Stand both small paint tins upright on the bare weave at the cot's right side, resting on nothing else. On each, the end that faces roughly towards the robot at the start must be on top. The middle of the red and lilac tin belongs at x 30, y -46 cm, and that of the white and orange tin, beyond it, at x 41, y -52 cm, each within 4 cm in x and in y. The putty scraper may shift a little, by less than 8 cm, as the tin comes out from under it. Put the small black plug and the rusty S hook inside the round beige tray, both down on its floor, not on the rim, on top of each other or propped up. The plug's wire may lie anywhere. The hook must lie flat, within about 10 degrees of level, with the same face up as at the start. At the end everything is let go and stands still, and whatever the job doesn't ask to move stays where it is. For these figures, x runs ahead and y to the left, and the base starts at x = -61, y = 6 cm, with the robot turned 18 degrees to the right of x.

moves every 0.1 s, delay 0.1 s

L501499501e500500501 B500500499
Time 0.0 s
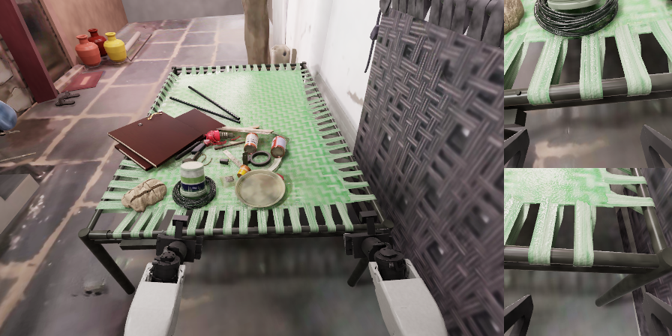C543 R591679360509559580599484501089e583654208 L445684359493561579599514498089e453654208 E500542

L502495503501501500500e497499502
L507491507502501499500e496499504
L511486511503502498500e494499507
L516482515504503498500e493499510
L517478517505503498500e491498513
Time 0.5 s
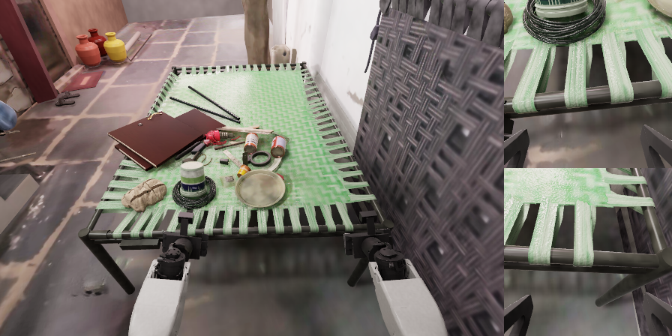C543 R591679360509559580599484501089e583654208 L452681362498560580599511495089e452653211 E500542

L520474519505503498500e490498515
L524472520505504497500e489497517
L527470521506505497500e488496520
L529468521506505497500e487496521
L532466520506506497500e486495523
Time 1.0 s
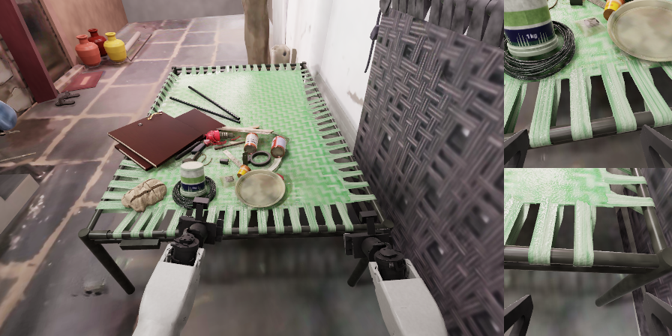C543 R591679360509559580599484501089e583654208 L467670371508554584599506487089e448652219 E500542

L534464519506507496500e485493524
L535463518506506496500e483492526
L535464516505506497500e483491527
L536465514504507497500e482490527
L535466512504507497500e482488528
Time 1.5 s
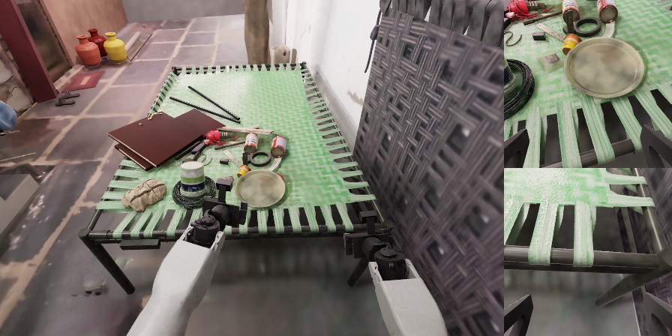C543 R591679360509559580599484501089e583654208 L489655378522547585597499475089e441649231 E500542

L534469509504507497500e480487527
L533472505503506497500e480486527
L531475503501506498500e479484527
L529478501501506499500e479483527
L525480500500506499500e478481527
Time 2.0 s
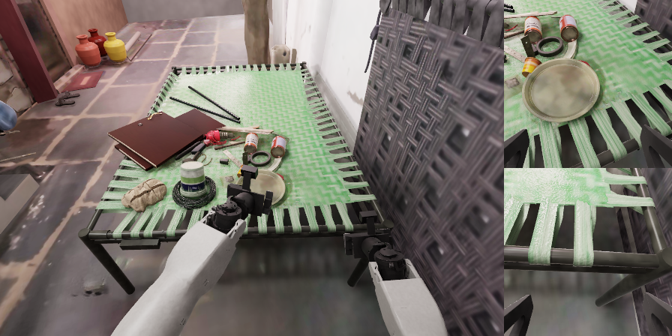C543 R591679360509559580599484501089e583654208 L509645379536544582593495463089e433642244 E500542

L522485497499506499500e478480526
L518489496498505500500e477479525
L514493495498504501500e477478524
L510496494497503501500e477477523
L505499494496502502500e477476521
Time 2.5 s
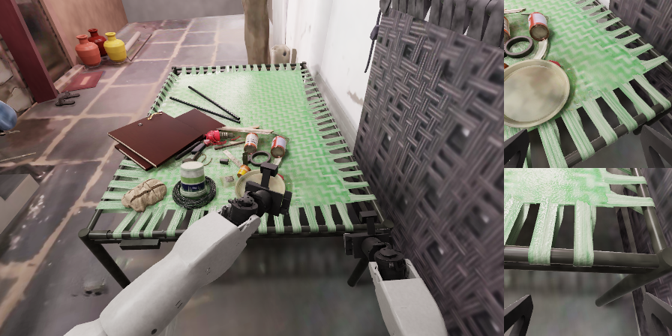C543 R591679360509559580599484501089e583654208 L522644374544549575588492454089e423633255 E500542

L500502494495502503500e477475520
L496504494495501503500e477474518
L492507493495500503500e477474516
L487510493494499504500e477474515
L483511493494498504500e478474513
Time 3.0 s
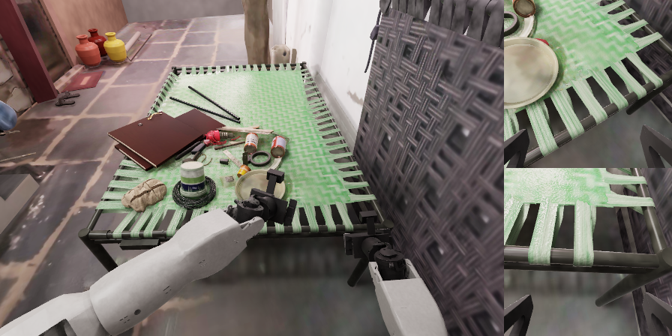C543 R591679360509559580599484501089e583654208 L522651368543560567588491452089e414621264 E500542

L479510494494498504500e479474512
L476511494494497505500e479474510
L473512494493496505500e480474509
L472512494493496505500e481475507
L470510495494495505500e482476506
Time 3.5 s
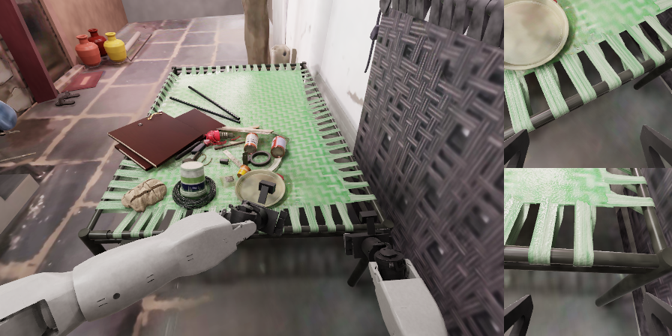C543 R591679360509559580599484501089e583654208 L513660363534573560590493457089e405610269 E500542

L469509495494495505500e482477504
L469509494494495504500e483478503
L469509494495494504500e484479502
L469508494495494504500e485481501
L471506494495495504500e487482500
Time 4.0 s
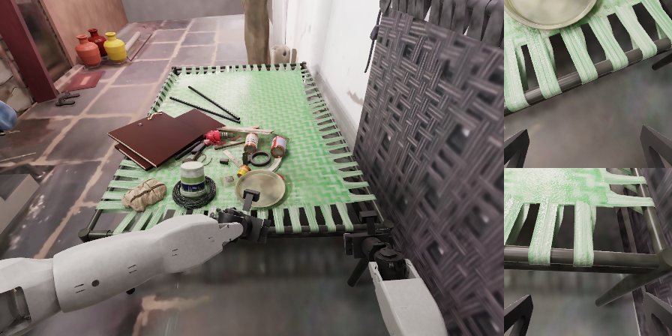C543 R591679360509559580599484501089e583654208 L499668358523582553594496465089e398600271 E500542

L473505495495495504500e488484500
L475504496496495503500e489486499
L478503496497496502500e490488498
L480503496497496502500e491490498
L484502496498497502500e493491498
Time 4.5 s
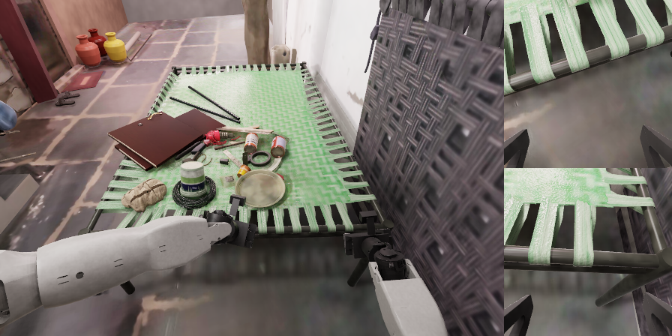C543 R591679360509559580599484501089e583654208 L488672355514587548596500472089e394594272 E500542

L489500497499497501500e495493499
L493499498e496496499
L496498499e498498499
L498498499
L499499499
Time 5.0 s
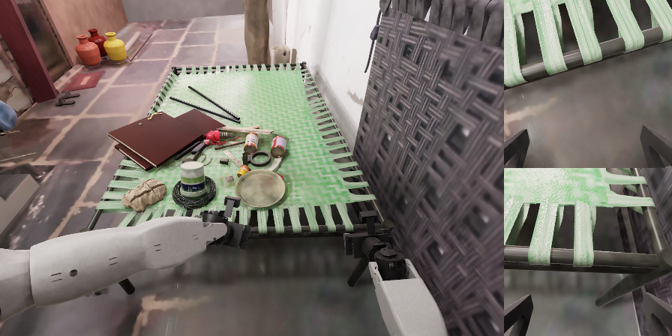C543 R591679360509559580599484501089e583654208 L485672355513587547597500474089e392592271 E500542

L499499499
L498499499
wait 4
R500492500e500493500 L500493500e500493500
R500485500e500486500 L500486500e500486500
R500480500e500480500 L500480500e500480500
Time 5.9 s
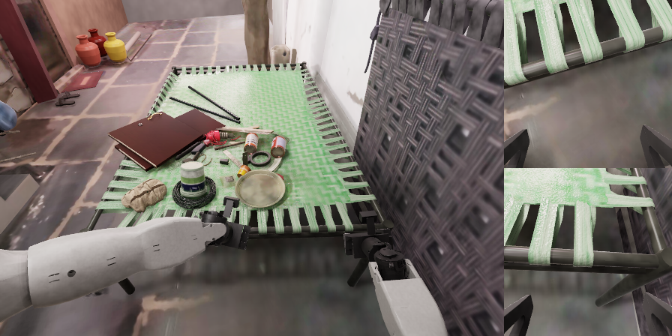C543 R591678360509559580599484501089e583652208 L485671354512587547597500474089e392590271 E500542

R500478500e500477500 L500477500e500477500
R500477500e500477500 L501477500e500477501
R500476500e500477500 L501477500e500477501
R500477500e500477500 L500477500e500477500
R500483500e500483500 L500483500e500483500
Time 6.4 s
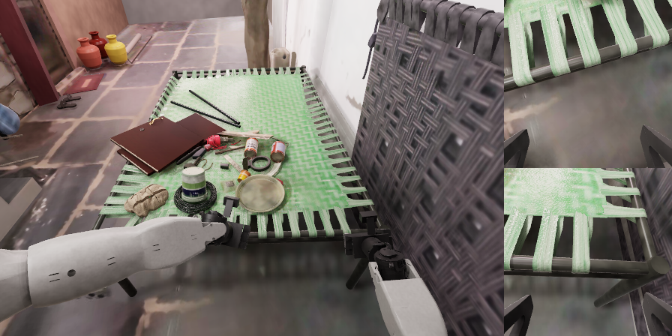C542 R588678366509559580599484501089e579654214 L481671361513587547597500474089e388592278 E500542

R500490500e500490500 L500491499e500490500
R500495500e500495500 L500496499e500496500
R500498500e500497500 Le500498500
Re500497500 Le500498500
R500498500e500497500 Le500498500
R500497500
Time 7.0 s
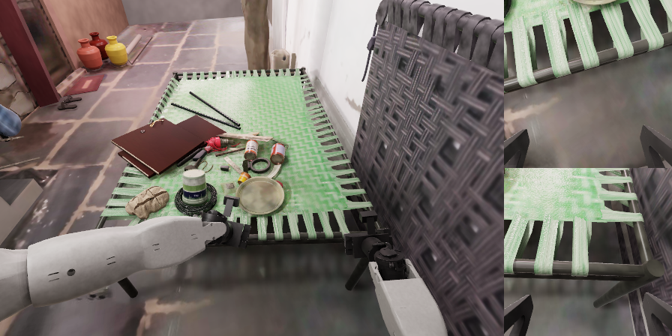C543 R593684360509559581599484501089e585659208 L486677353512587548597500475089e394597270 E500542

R500498500
hold
hold
R500498500
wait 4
R500498500
R500498500
R500498500
hold
R500498500
R499498500
R500498500
hold
R500498500
R500498500
R500498500
R500498500
R500498500
R500498500
R500498500
R500498500
R500498500 B505502500
R500498500 B509504500
R500498500 B514505500
R500498500 B517507500
R500497500 B518507500
R500498500 B518508500
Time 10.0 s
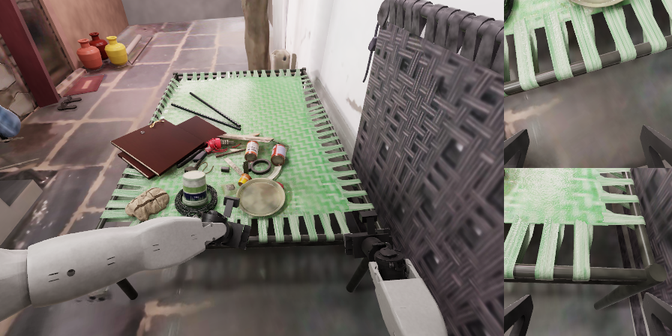C543 R587680366510559580599484500089e577655214 L480673361513587547596500473089e386593279 E500542

R500498500 B518508500
R500498500 B518508500
R500497500 B519508500
R500498500 B519507500
B519507500
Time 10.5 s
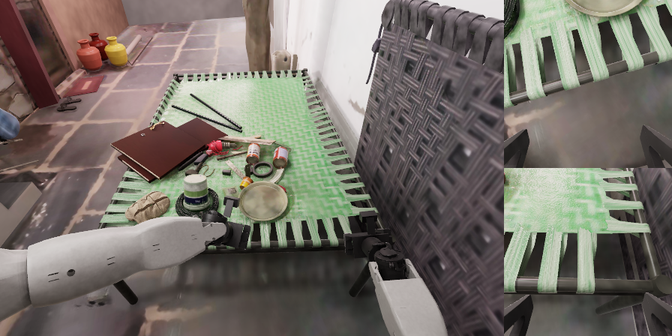C542 R589679368508559581599484502089e582654216 L483672361512587547597500475089e390592277 E500542

R500498500 B518507500
R500498500 B518508500
R500498500 B518508500
R500498500 B518508499
R500498500 B518508500
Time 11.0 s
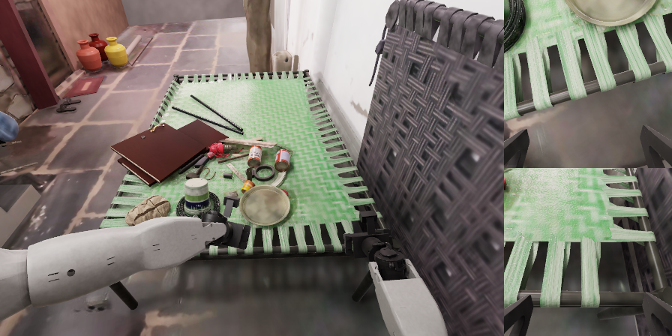C542 R588680368508559581599484502089e581654216 L481672361512587548597500475089e389592277 E500542

R500498500 B518508500
R500498500 B518508500
R500498500 B518508500
R500498500 B518507500
B518507500
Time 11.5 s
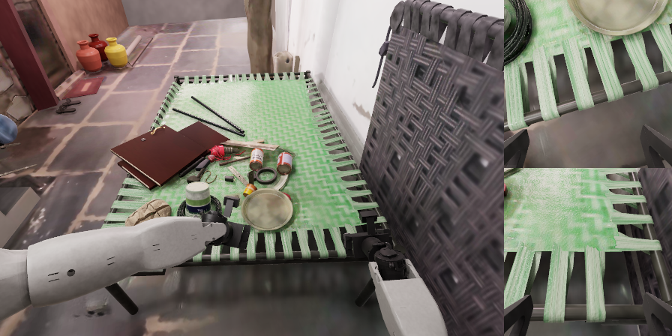C543 R590677366509559581599484501089e582651214 L483669360512587547597500475089e391589276 E500542

R500498500 B518507500
R500498500 B519508500
R500498500 B519508500
B519508500
R500498500 B518508500
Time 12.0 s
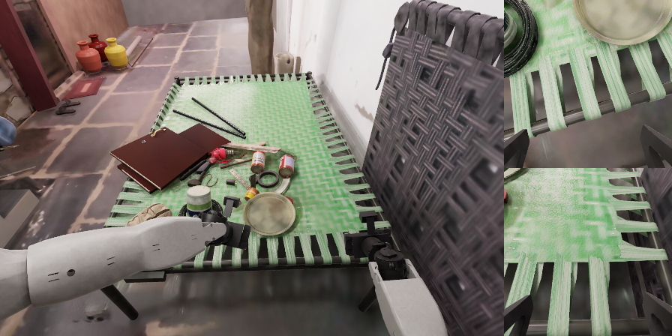C543 R590680368509559580599484501089e582655215 L484673362513587547597500474089e391593279 E500542

R500498500 B518508500
B518508500
R500498500 B518508500
R500498500 B518507500
R500498500 B518507500
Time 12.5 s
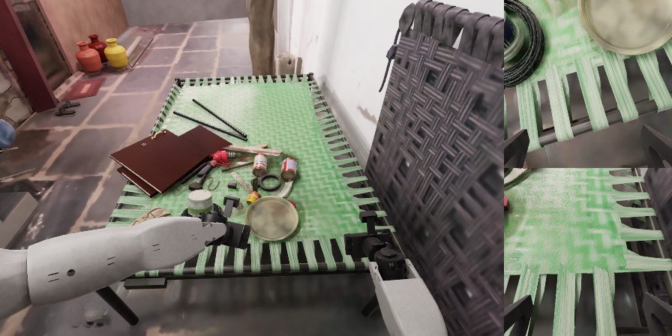C543 R588679365510559580599484500089e578654213 L482672360513587547596500473089e388592278 E500542

R500498500 B518507500
R500498500 B518508500
R500498500 B518508500
R500498500 B519508500
R500498500 B519508500
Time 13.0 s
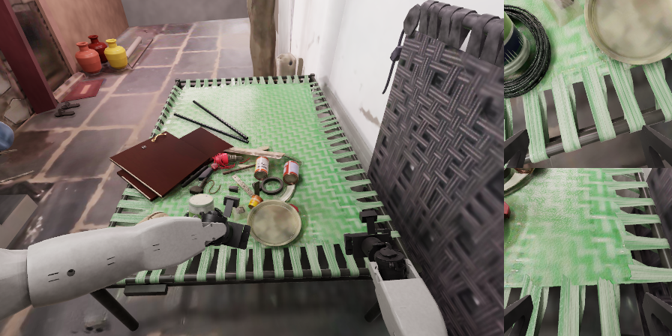C542 R586682364509559581599484501089e578657212 L479674358513587547597500474089e386595275 E500542

R500498500 B519508500
R500498500 B518508500
R500498500 B518508500
R500498500 B518508500
R500498500 B518507500
